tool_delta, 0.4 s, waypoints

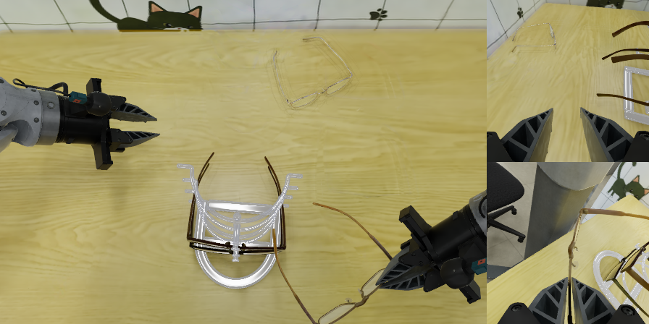R 188 686 65, -68 65 -34, -64 -32 69, 3. L -149 743 311, 79 59 18, 22 0 -98, 25. Camera 849, 0 95 32, 100 0 0

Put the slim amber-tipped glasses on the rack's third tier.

R524521530504502502497 L500500500500500500501
